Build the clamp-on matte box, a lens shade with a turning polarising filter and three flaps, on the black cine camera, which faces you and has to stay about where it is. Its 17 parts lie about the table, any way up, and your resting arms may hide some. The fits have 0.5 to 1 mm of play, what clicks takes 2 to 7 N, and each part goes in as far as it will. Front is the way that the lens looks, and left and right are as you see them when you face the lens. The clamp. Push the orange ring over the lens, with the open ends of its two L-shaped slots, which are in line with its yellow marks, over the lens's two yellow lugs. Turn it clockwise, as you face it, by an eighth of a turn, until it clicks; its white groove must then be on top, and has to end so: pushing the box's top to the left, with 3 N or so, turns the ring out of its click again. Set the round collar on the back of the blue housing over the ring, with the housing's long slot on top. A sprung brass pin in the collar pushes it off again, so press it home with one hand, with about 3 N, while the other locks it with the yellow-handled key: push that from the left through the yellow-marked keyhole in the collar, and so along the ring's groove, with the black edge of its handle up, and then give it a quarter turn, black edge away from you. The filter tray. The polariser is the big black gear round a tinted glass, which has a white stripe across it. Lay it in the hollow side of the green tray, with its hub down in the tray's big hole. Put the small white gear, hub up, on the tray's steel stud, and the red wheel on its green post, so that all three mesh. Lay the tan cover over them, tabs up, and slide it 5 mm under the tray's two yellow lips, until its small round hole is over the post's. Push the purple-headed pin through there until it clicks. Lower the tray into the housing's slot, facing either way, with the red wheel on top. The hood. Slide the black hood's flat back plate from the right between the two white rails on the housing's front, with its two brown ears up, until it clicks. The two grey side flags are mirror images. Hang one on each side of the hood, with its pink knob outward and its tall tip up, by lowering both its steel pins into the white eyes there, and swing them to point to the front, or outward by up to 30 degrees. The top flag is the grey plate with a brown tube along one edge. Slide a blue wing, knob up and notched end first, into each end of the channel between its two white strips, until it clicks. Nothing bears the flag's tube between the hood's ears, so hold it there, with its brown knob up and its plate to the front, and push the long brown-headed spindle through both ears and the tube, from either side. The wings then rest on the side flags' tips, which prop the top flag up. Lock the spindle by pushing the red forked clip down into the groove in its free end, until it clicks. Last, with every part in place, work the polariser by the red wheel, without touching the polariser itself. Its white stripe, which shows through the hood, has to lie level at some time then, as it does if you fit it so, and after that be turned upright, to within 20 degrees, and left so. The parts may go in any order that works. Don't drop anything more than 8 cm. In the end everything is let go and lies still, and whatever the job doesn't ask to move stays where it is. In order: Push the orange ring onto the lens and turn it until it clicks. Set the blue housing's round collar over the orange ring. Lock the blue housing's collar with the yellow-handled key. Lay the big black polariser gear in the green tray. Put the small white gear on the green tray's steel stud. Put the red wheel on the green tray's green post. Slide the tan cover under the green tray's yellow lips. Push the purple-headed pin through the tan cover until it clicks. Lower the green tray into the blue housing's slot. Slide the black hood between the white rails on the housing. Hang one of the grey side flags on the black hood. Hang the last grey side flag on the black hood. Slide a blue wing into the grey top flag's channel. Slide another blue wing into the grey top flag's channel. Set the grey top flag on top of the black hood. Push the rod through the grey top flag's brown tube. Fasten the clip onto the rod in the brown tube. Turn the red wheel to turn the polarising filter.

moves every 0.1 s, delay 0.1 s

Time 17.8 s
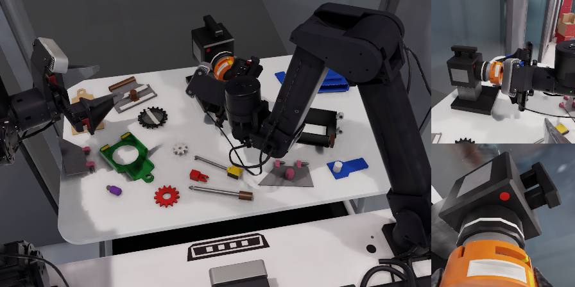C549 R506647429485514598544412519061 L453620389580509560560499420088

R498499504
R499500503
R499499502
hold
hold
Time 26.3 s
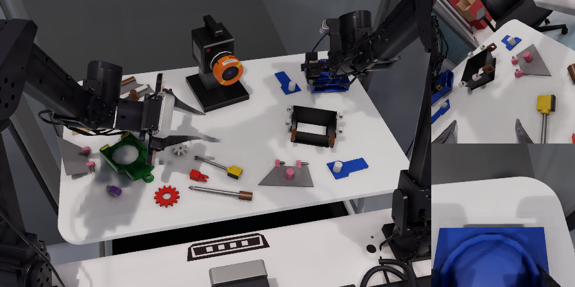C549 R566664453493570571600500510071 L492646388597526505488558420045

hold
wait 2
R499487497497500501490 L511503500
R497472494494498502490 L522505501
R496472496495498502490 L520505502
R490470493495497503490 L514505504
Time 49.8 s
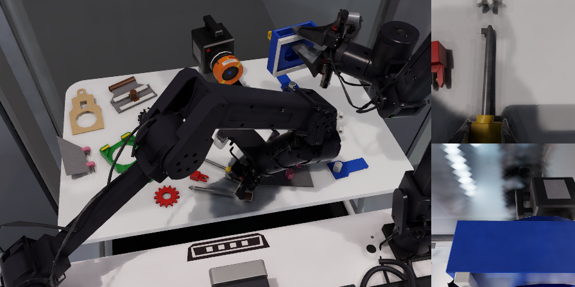C549 R535620424418499557500600501027 L507671380445577531550501587026

L497484507490517492490
L496490508490519492490
L497492508491520492490
L497492509493521492490
L496491510494522492490
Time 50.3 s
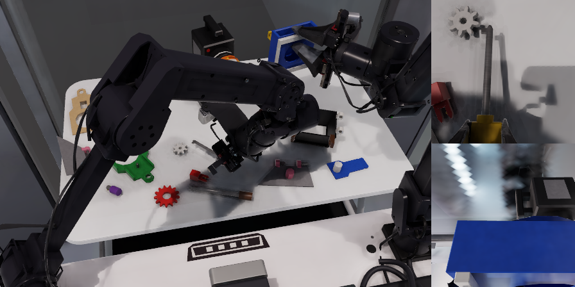C549 R535620424418499557500600501027 L502664383461587531571507570026

R494499486 L497491510496522493490
R488498472 L498492510498521493490
R489498473 L501495508499515494490
R485506479 L501495508500514495490
R479513480 L500494508501516495490
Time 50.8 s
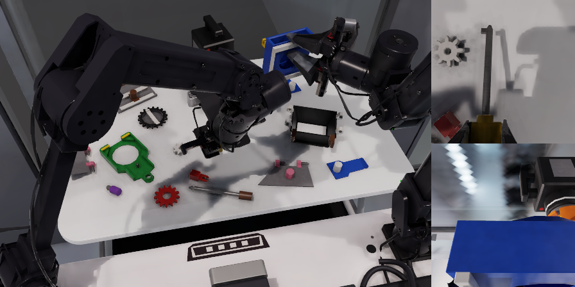C549 R531619415418498557499600502027 L498660386477591534589506546026

R479512480 L500493508502515495490
R480515492501502500490 L500493509503515495490
R477522500501503500490 L500494509503517495490
R479521502 L500493509504515496490
R479517507503502500490 L501492510505516496490
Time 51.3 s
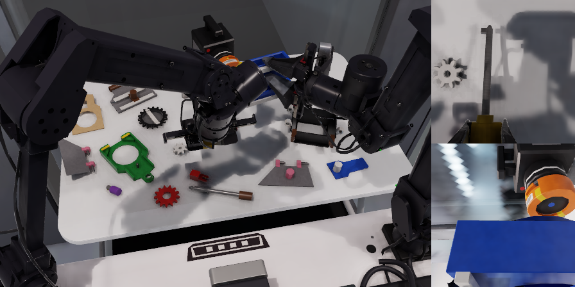C549 R520629410418501557501600499027 L494658388488591539597502524026

R478516512504501500490 L500492510506517496490
R481515510 L501493510506515496490
R484509513 L501492511508516497490
R485506517 L499490512509519497490
R492503511 L497488514511521498490
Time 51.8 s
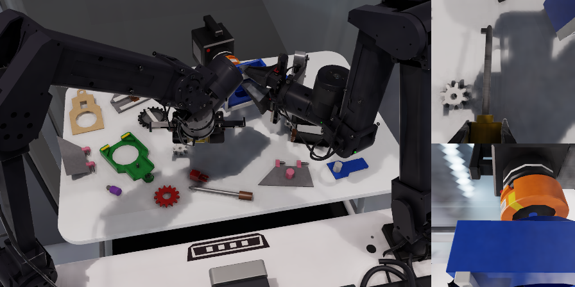C549 R510637415419499558501600503027 L490657391500588547600500499026

R498503502 L499488514513521499490
L500488514514521500490
L499487514515520501490
L499486514516519502490
L499486514517519502490
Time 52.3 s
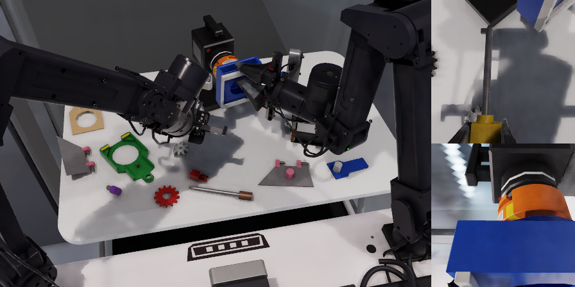C549 R509637417419499558501600503027 L485654394512580558595507470026

L499486514517518503490
L499485515518517504490
L500484514519516504490
L499484514520516505490
L499483514520515506490
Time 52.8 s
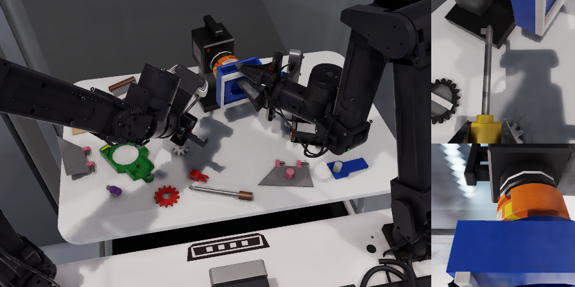C549 R509637417419499558501600503027 L480652398521568570583526450026

L499482514520514506490
L499482513521513507490
L499482513521513508490
L499482513521512509490
L499483513521511509490
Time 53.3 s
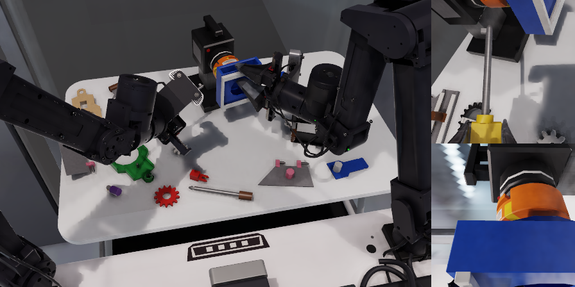C549 R509637417419499558501600503027 L476649402526553581566552445026

L499483512521510509490
L499482511522509510490
L499481511522509511490
L498481511522508511490
L498481510522507511490
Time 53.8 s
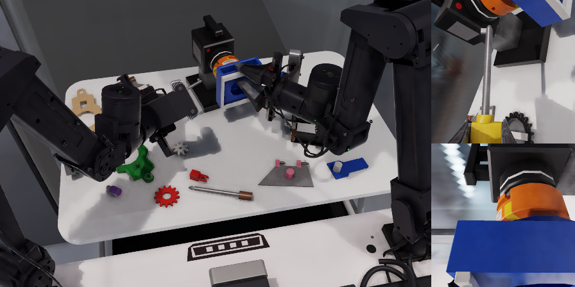C549 R509637417419499558501600503027 L473646406528536589545577455026

L498481509522506511490
L499481510522506512490
L500480509521505512490
L501483505515504507490
L502484505514504506490
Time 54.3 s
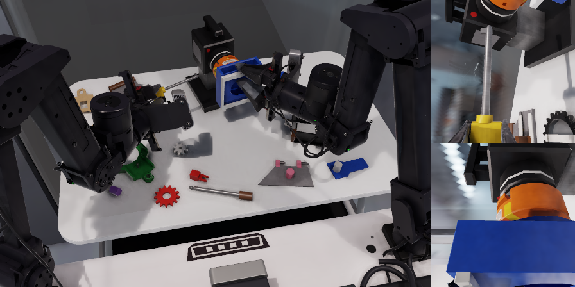C549 R509637417419499558501600503027 L470644411528519594523594474026

L502486506515504507490
L503485506515503507490
L505483506517503508490
L507484505518504509490
L507485503515504508490
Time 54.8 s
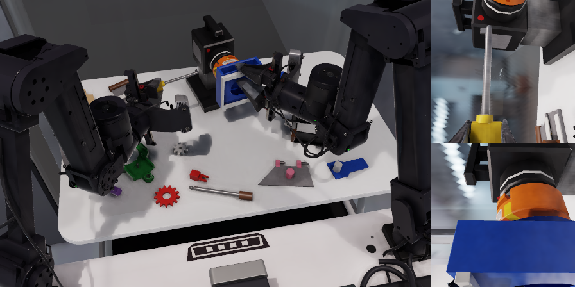C549 R509637417419499558501600503027 L470642414529508595508599489026

L505485501511503503490
L504488500507502500490
L503490499505502498490
L503490499504502498490
L503490499504502498490
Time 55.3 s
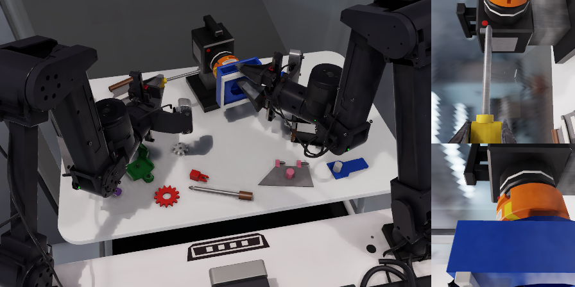C549 R509637417419499558501600503027 L471641415530503595501600497026

L503491499504502498490
L502492499503501498490
L501496499
hold
hold
